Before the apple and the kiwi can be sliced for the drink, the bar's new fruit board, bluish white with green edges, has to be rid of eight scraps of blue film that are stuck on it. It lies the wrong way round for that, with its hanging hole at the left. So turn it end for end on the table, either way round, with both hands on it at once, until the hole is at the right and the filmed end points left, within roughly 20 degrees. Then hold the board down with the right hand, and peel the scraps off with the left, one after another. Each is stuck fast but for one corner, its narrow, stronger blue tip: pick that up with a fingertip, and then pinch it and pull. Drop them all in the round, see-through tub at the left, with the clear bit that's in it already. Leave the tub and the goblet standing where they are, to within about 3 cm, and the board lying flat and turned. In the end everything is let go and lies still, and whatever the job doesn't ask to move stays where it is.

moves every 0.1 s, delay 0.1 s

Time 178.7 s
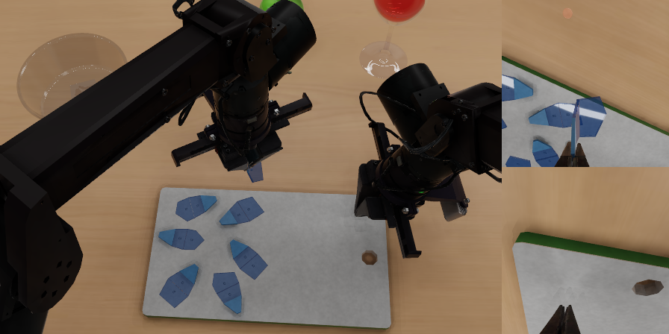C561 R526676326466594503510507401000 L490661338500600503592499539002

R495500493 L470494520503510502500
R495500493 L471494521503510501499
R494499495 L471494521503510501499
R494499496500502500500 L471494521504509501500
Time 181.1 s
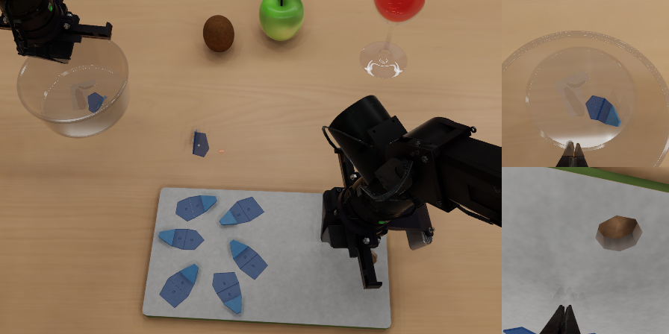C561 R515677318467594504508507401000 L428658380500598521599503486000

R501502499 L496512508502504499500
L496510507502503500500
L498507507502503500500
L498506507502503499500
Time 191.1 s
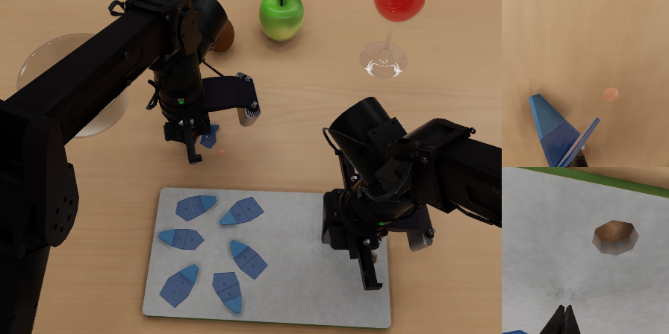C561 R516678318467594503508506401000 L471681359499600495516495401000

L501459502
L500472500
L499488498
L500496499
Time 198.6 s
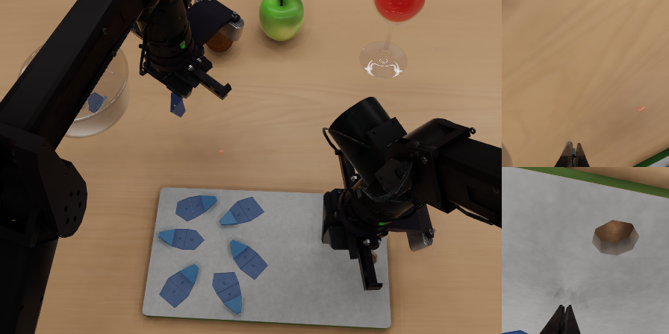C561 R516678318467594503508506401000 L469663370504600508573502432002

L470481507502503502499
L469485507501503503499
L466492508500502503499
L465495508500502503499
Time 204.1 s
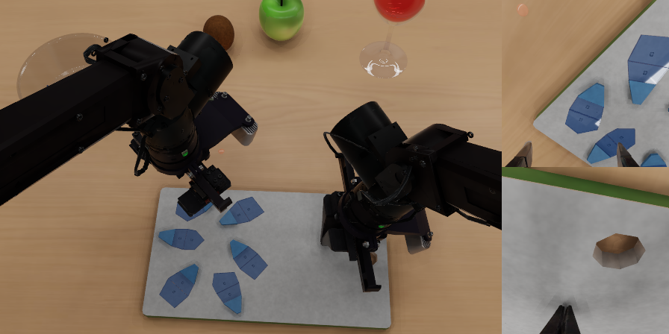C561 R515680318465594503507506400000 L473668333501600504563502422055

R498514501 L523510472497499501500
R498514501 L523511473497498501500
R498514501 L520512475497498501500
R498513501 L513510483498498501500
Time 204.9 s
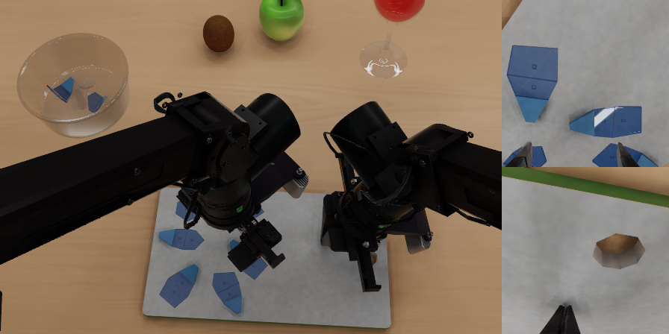C561 R515680318465594503507506400000 L487673317501600500562499422055

R498513501 L504511491498499502500
R498513501 L501511494
R498514501 L499512497
R498514501 L497512498
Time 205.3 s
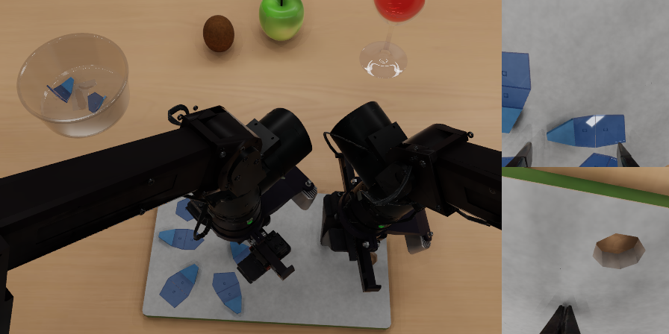C561 R515680318465594503507506400000 L489675315501600499562498422055

R498514501 L497512498
R498513501 L497513498
R498513501 L497510499
R498514501 L497507499
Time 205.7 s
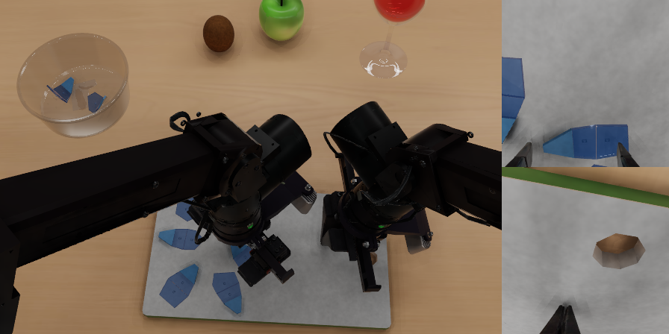C561 R515680318465594503507506400000 L489678315501600499563498422055

R498514501 L497505498
R498514501 L497505498
R498513501 L497505498
R498513501 L497504499
R498514501 L498504499
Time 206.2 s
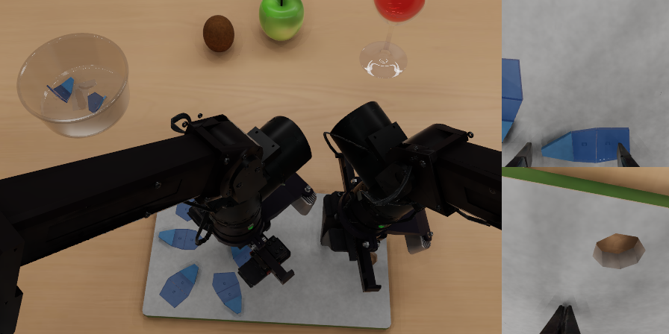C561 R515680318465594503507506400000 L489679315501600498563498422055

R498514501 L498503499
R498513501 L498503499
R498513501 L498503499
R498514501 L498503499
R498514501 L498503499
R498514501 L498503499
R498513501 L498503499
R498513501 L498503500
R498514501 L498503499
R498514501 L498503499
R498514501 L498502500499500501464
R498513501 L498500500499500501464
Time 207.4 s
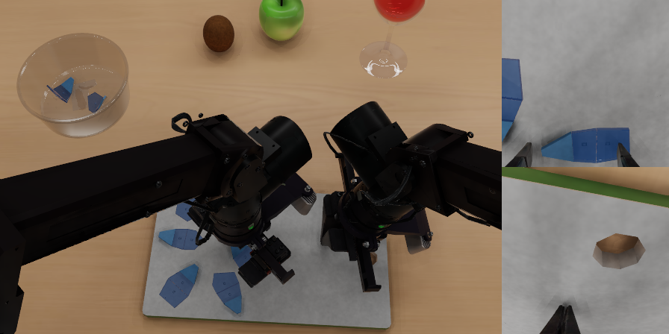C561 R515680318465594503507506400000 L489679315501600498563498422050

R498513501 L498498501500500501476
R498514501 L502496496498501500493
R498514501 L504494493
R498514501 L504491492497501499500
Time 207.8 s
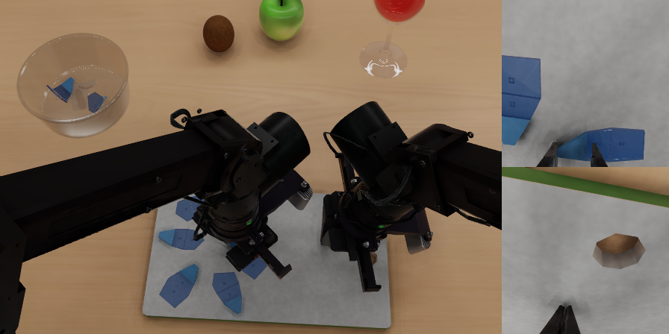C561 R515680318465594503507506400000 L487678317498600500564501423021

R498513501 L505492492498501498500
R498513501 L505494493498501497500
R498514501 L505495493498501497500
R498514501 L505495493497501498500
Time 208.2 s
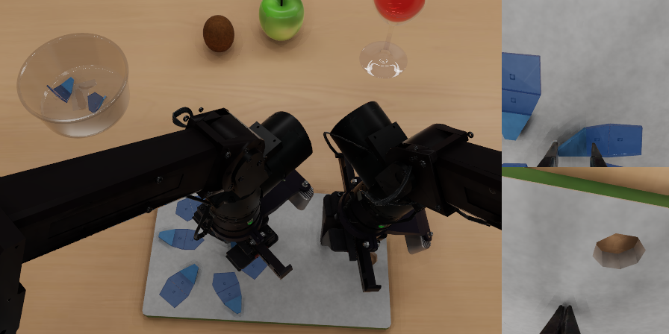C561 R515680318465594503507506400000 L487677316497600500564502423021

R498514501 L505495493497501498500
R498513501 L505495493497501497500
R498513501 L504497494498501497500
R498514501 L504498495498501498500
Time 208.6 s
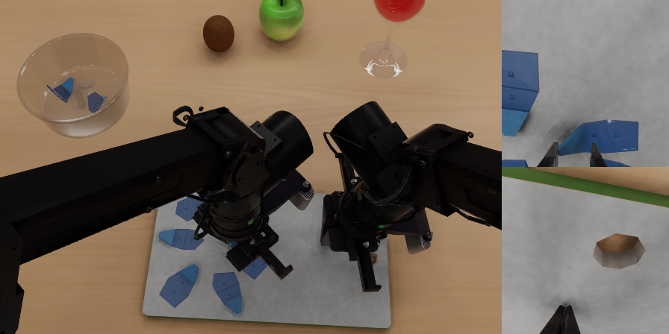C561 R515680318465594503507506400000 L488677316498600499564501423021

R498514501 L503499496
R498513501
R498513501 L497500507503499501500
R498514501 L497500507503499501500
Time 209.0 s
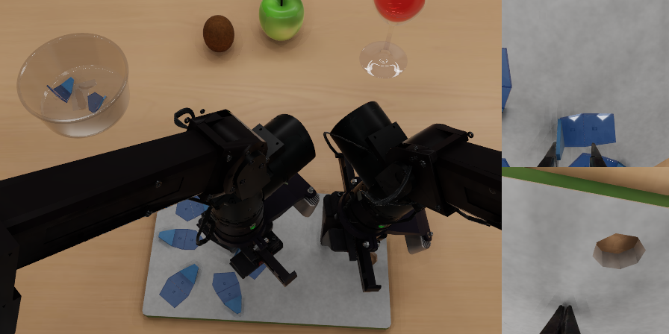C561 R515680318465594503507506400000 L489676313500600495563496422020

R498514501 L498500505
R498514501 L498500503
R498513501 L499500502
R498513501
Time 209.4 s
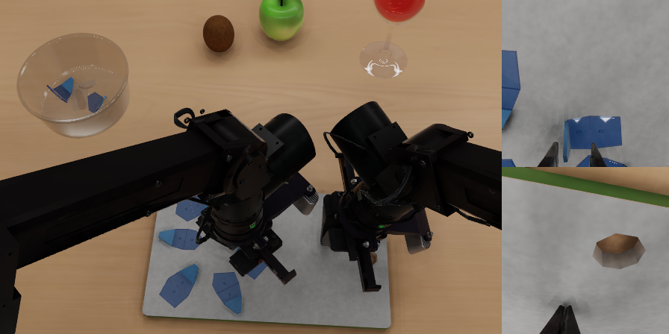C561 R515680318465594503507506400000 L489676314500600497563498422020

R498514501
R498514501
R498513501 L499503501500500500480
R498513501 L498507502500500500480
R498514501 L499506501500500500492
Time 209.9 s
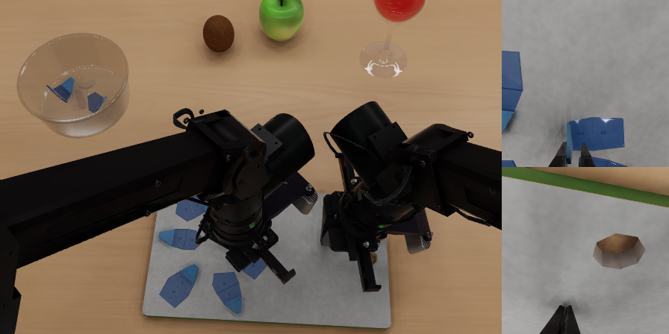C561 R515680318465594503507506400000 L489677314500600498563499422005

R498514501 L501505500
R498514501 L502500498
R498513501 L503495497
R498513501 L505491494
R498514501 L506486492
R498514501 L507477492
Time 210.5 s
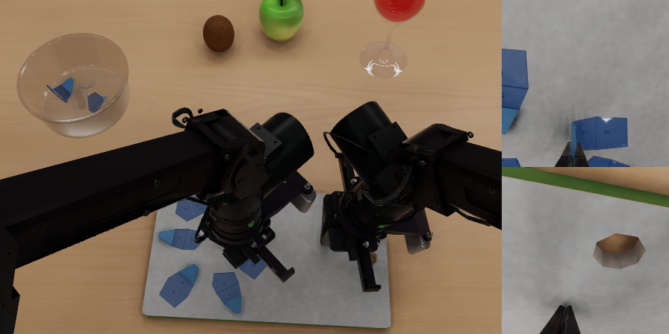C561 R515680318465594503507506400000 L489676314499600499563500423001

R498514501 L506470493
R499514500 L501479498
R501514499500500497500 L501488499
R501514499500500497500 L499499497
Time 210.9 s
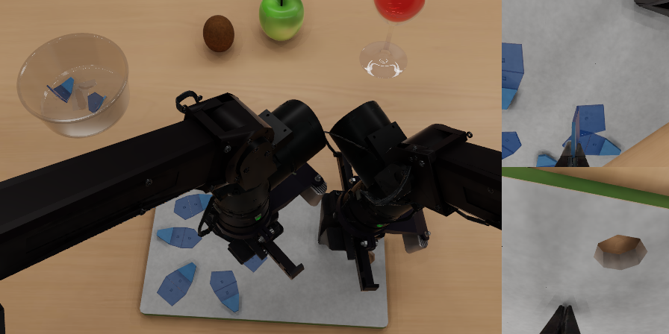C561 R515680318464593504507507400000 L491667313500600499563499422002

R501514499500500497500 L500500498
R501514499500500497500 L500500498
R502514499500500497500
R501514499500499497500
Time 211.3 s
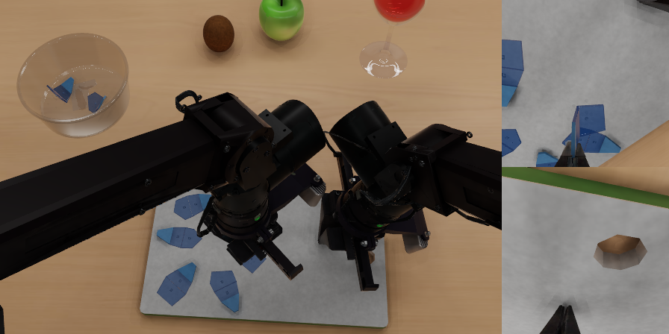C561 R515680318464593504507507400000 L490667313499600498563499422002

R501514499500499497500
R501514499500500497500
R501514499500500497500
R501514499500500497500
R501514499500499497500
R501514499500499497500
R501514499 L491494508
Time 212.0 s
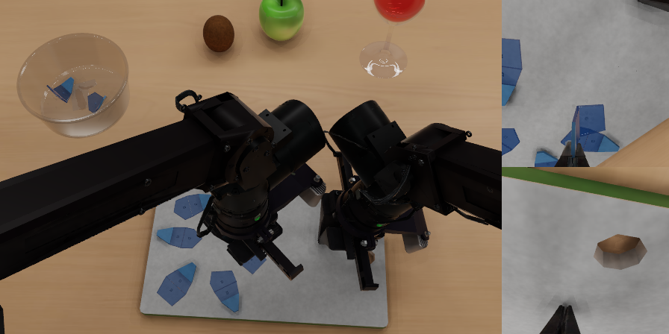C561 R515680318464593503507506400000 L490667312500600498563498422002

R501514499 L482487517501501500499
R501514499 L475485523502502501499
R501514499 L474484524503503501499
R501514499 L473487524503503501499
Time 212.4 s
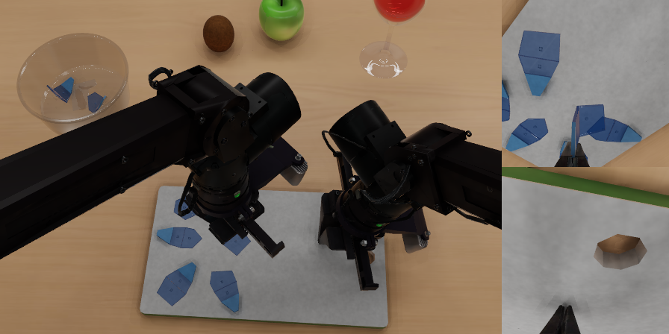C561 R515680318464593503507506400000 L485664319500600498564499423002

R501514499 L473489524503504500499
R501514499 L472491525503504501499
R501514499 L473491525503504501499
R501514499 L473491525503503501499
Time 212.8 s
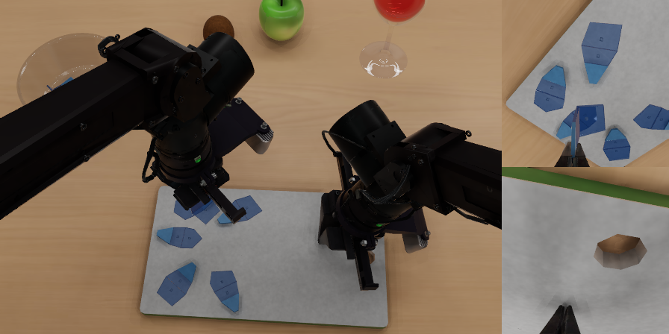C561 R515680318464593503507506400000 L475660328500600500562500421002

R501514499 L472493524502503501499
R501514499 L472494524502504501499
R501514499 L472494524502504501499
R501514499 L473494525502504501499
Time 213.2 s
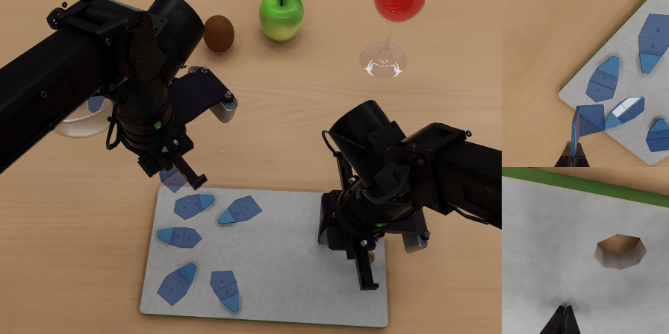C561 R515680318464593503507506400000 L465657338500600503560502420002

R501514499 L473494525502503501499
R501514499 L473494524502503501499
R501514499 L474494523502504501499
R501514499 L474494523502504501499
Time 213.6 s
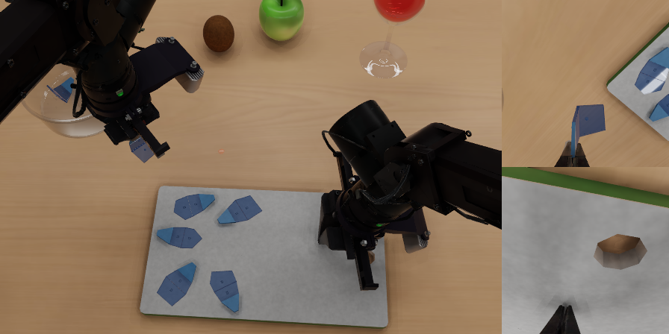C561 R515680318464593503507506400000 L455655347500600506559505419002

R501514499 L474495524502504501499
R501514499 L473496524502503500499
R501514499 L473497524501503500499
R501514499 L474498524501503500499
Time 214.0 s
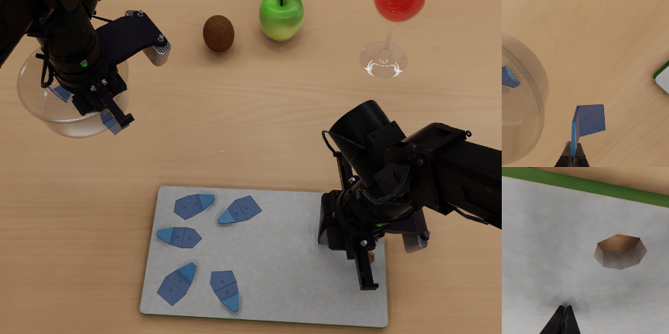C561 R515680318464593503507506400000 L445653357500600509557507418002

R501514499 L474500523501504500499
R501514499 L475503523501504500499
R501514499 L474505523502503500499
R501514499 L485504514
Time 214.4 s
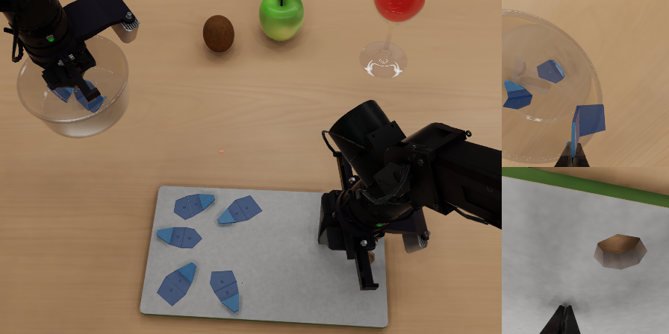C561 R515680318464593503507506400000 L434653367500599511555509417002

R501514499 L488506512
R501514499 L489508513501503500499
R501514499 L488511513501503500499
R501514499 L490507509
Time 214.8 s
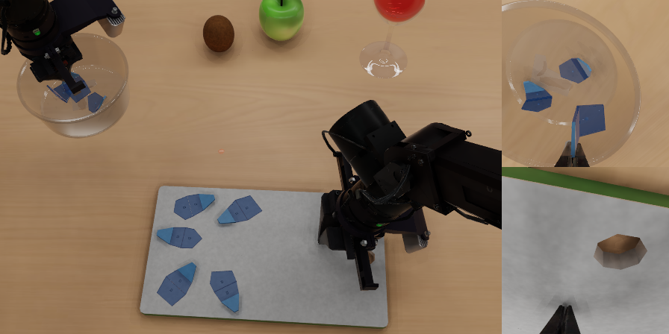C561 R515680318464593503507506400000 L429656372500599511554509416002

R501514499 L494505508
R501514499 L496506507
R501514499 L496508507502502500499
R501514499 L496507507
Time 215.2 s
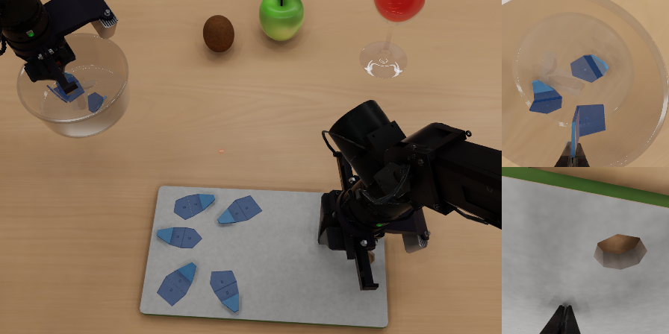C561 R515680318464593503507506400000 L426659374500599512553510416002

R501514499 L496506506
R501514499 L496506506
R501514499 L497506506
R501514499 L497506505
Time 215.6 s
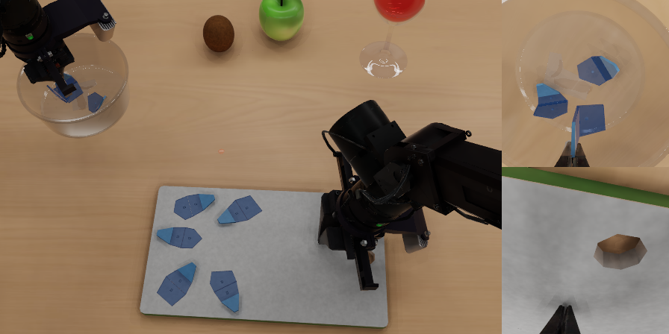C561 R515680318464593503507506400000 L425662375500599512553510416002

R501514499 L498502504
R501514499 L499500503
R501514499 L500500502
R501514499 L501500502
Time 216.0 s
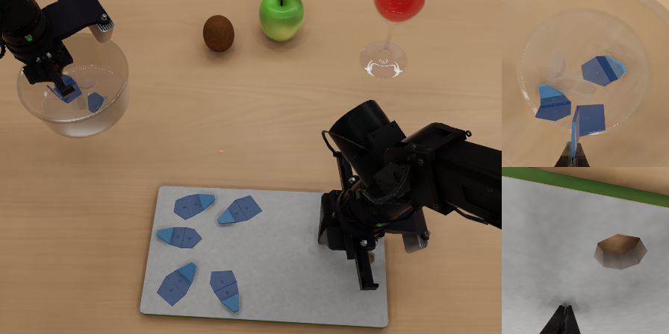C561 R515680318464593503507506400000 L424663376500599512553510416002

R501514499 L501500502
R501514499
R501514499
R501514499
R501514499
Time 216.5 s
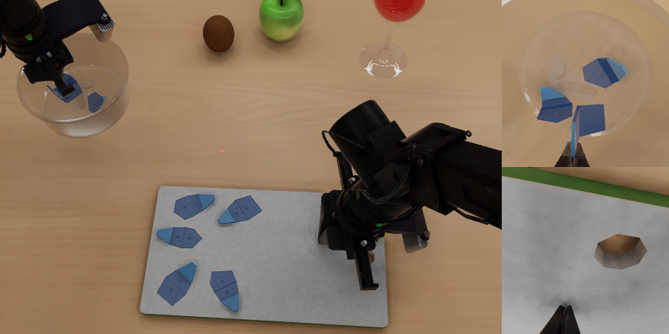C561 R515680318464593503507506400000 L424663377500599513552511416002

R501514499
R501514499
R501514499
R501514499
R501514499 L500497500501500500540
R501514499 L500493500501500500540
R501514499 L509489489500501500540
R501514499 L517485478499501500525
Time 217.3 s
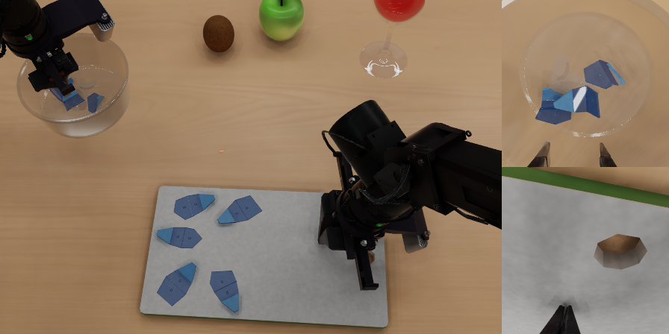C561 R515680318464593503507506400000 L424662376500599513552511416038

R501514499 L523486472498501500512
R501514499 L525489472
R501514499 L523496471499500501500
R501514499 L522499472
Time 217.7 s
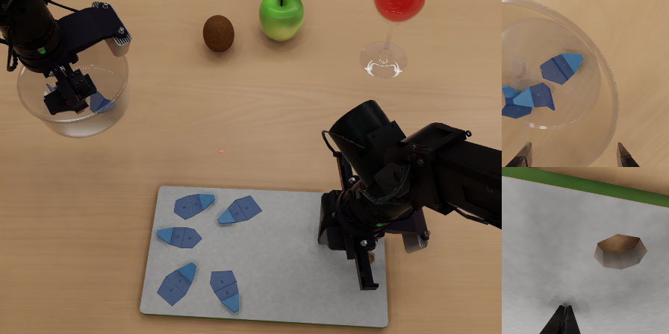C561 R515680318464593503507506400000 L433659365501600510550508414055

R501514499 L522500473500500501500
R501514499 L522501473
R501514499 L522502473500500500500
R501514499 L522503473499500501500
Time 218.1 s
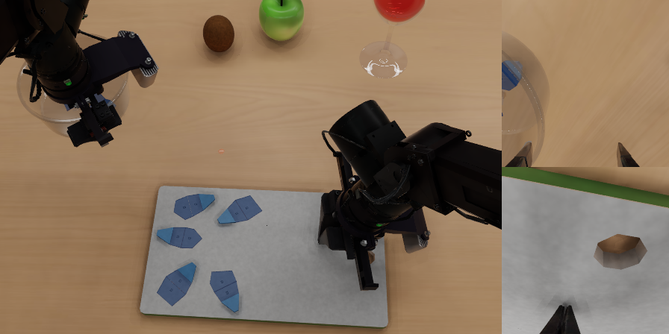C561 R515680318464593503507506400000 L442660354501600508548506413055

R501514499 L522504473
R501514499 L522505473499499501500
R501514499 L521505473499499501500
R501514499 L521505473
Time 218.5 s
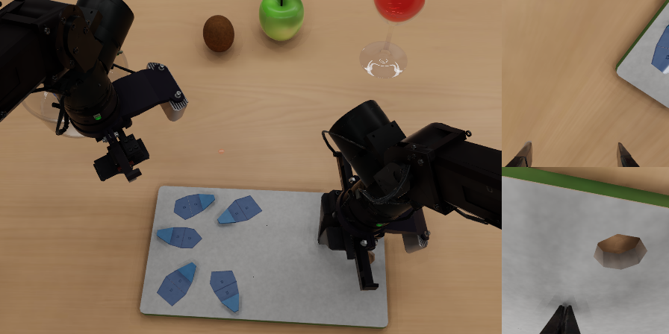C561 R515680318464593503507506400000 L451662343501600505547504412055

R501514499 L521505472499500501500
R501514499 L522505473
R501514499 L521506473499500501500
R502514499 L522506473
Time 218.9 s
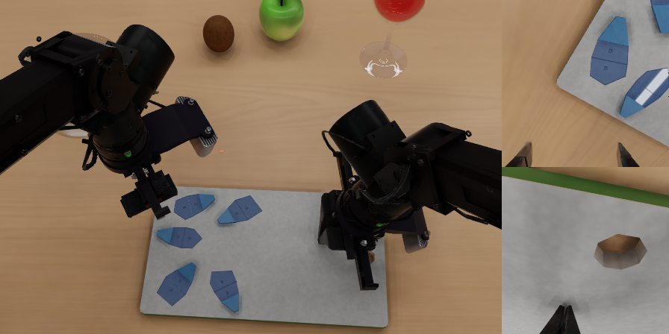C561 R515680318464593503507506400000 L460665332500600503545503411055

R501514499 L521506473499499501500
R501514499 L521506472
R501514499 L521506472499499500500
R501514499 L521506472
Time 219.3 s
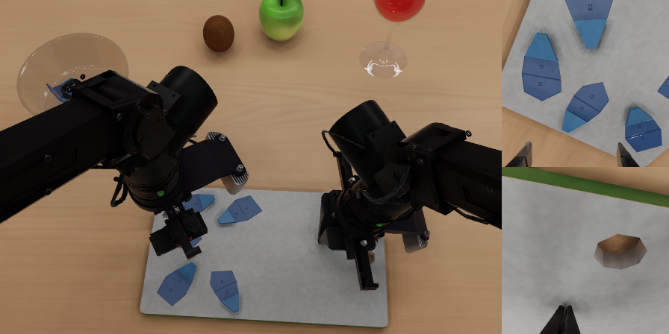C561 R515680318464593503507506400000 L468668321500600501544501410055

R502514499 L522506473499499500500
R501514499 L523506472499500501500
R501514499 L522508472499499501500
R501514499 L519509474498499501500
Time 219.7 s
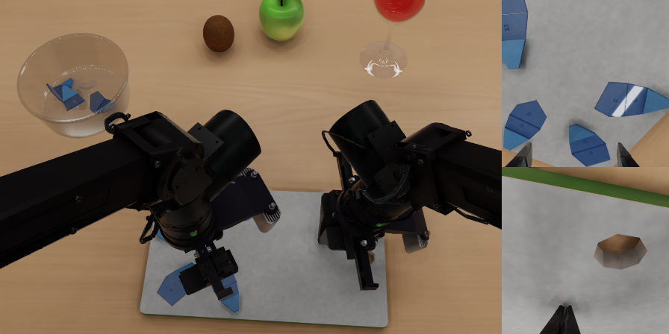C561 R515680318464593503507506400000 L477670310500600500542500409055

R502514499 L512507483
R501514499 L509508487
R501514499 L508509488
R501514499 L508510488499500501500
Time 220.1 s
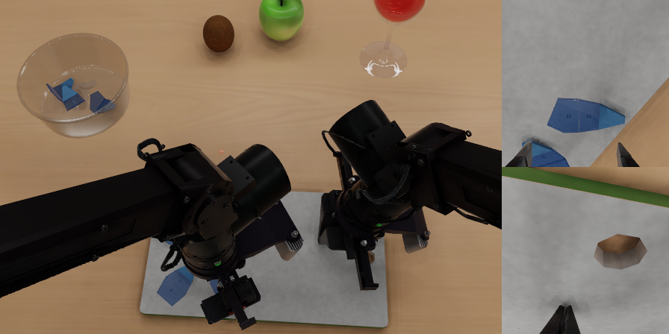C561 R515680318464593503507506400000 L482673303500600498542499409055

R501514499 L507508491
R501514499 L505507492
R502514499 L502504495
R501514499 L499505498
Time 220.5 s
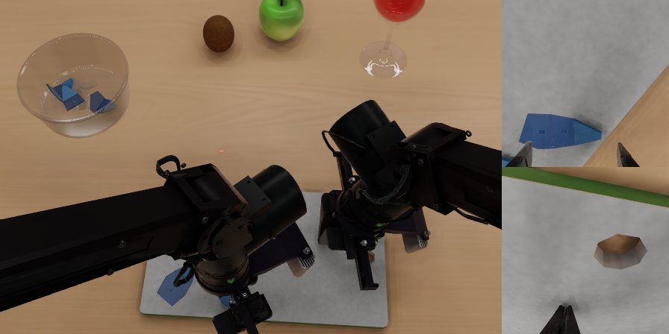C561 R515680318464593503507506400000 L485676300499600497542498409055

R501514499 L498507500
R502514499 L498508499
R502514499 L498508499
R501514499 L499508500
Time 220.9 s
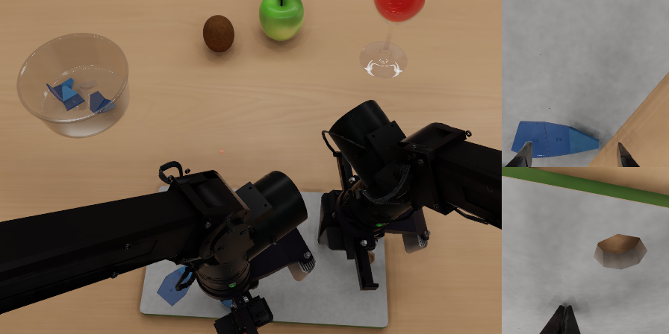C561 R515680318464593503507506400000 L485678299499600497542498409055

R501514499 L499506500
R502514499 L499504500
R501514499 L499504500
R501514499 L499504500
R501514499 L499504500
R501514499 L499503500
R501514499 L499503500
R502514499 L499503500
R501514499 L499503500
R501514499 L499503500
R501514499 L499503500
R501514499 L499503500
R501514499 L499503500
R501514499 L499502502500500500464
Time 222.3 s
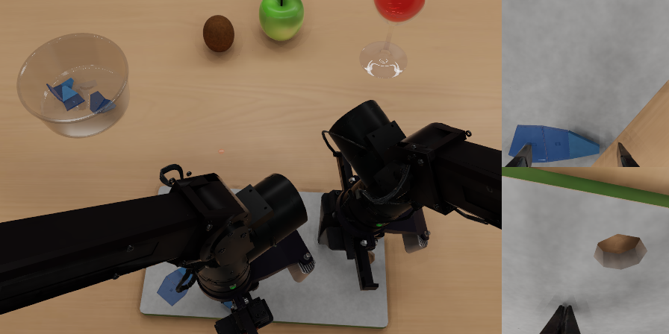C561 R515680318464593503507506400000 L485679299499600498542498409055

R502514499 L499501504500500500464
R502514499 L500501499498500499476
R501514499 L497501505502500501493
R501514499 L496498507503499502500
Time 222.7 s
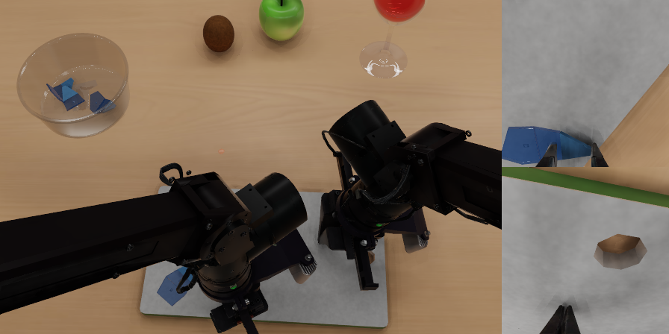C561 R515680318464593503507506400000 L486678298501600495542495409022

R501514499 L496496507503499502500
R502514499 L495493508503499502500
R502514499 L495491509503499502500
R501514499 L495493509503499502500
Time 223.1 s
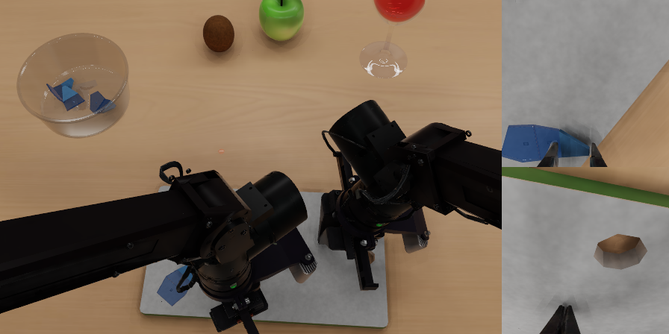C561 R515680318464593503507506400000 L486678298501600494542494409021

R501514499 L495495508504500502500
R502514499 L496496507504500502500
R501514499 L496496507504500502500
R501514499 L496497507503500502500
R501514499 L496497507503500502500
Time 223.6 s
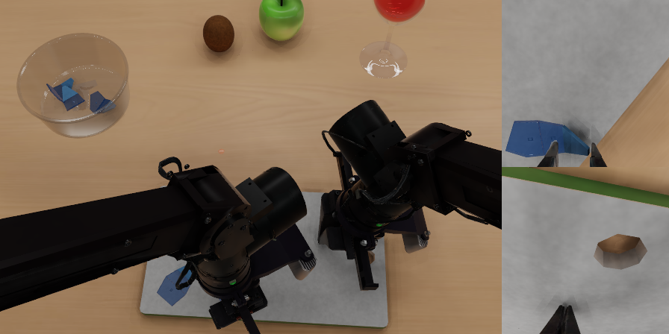C561 R515680318464593503507506400000 L486677299501600494542494410020

R502514499 L496498506503500502500
R502514499 L496499505503500502500
R501514499 L497499504
R501514499 L502500497
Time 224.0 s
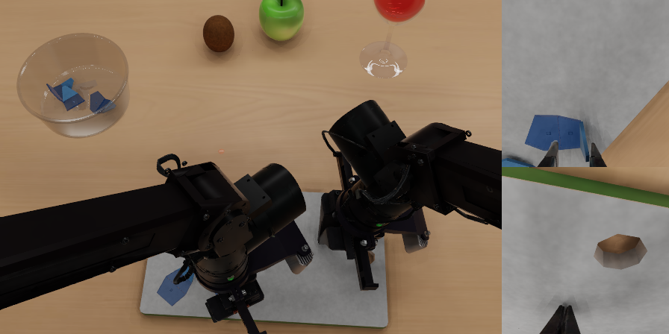C561 R515680318464593503507506400000 L484676301498600499542500409020

R501514499 L503500495497500498500
R501514499 L503500495497500498500
R502514499 L502500496
R502514499 L501500497
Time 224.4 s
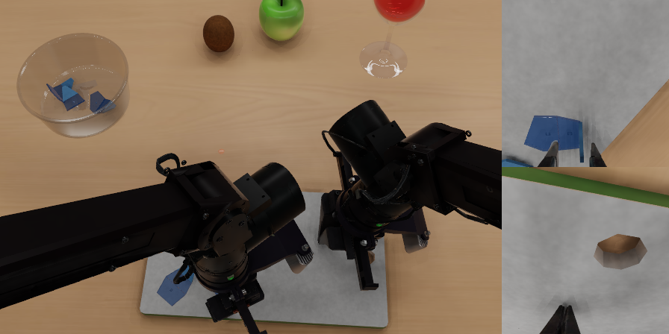C561 R515680318464593503507506400000 L485676301499600498543498410020

R501514499
R501514499
R502514499
R501514499
R501514499 L500504499500500500480
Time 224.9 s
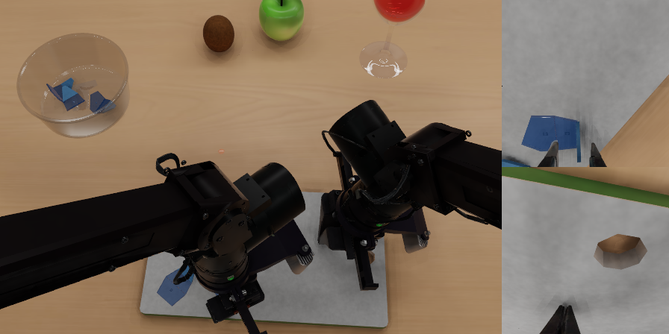C561 R515680318464593503507506400000 L485676300499600497543498410020

R501514499 L500507498500500500480
R502514499 L501506499500500500493
R501514499 L500505501
R501514499 L499500503
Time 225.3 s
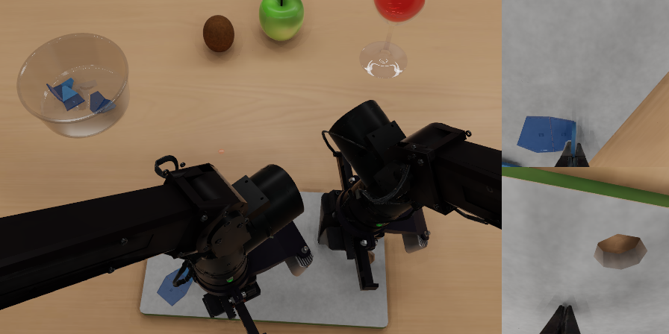C561 R515680318464593503507506400000 L485676300500600496543497410001

R501514499 L498496504
R502514499 L497491507
R502514499 L496486509
R502514499500500497500 L496478508
R502514498500500497500 L498473506
R502514498500500497500 L501480500
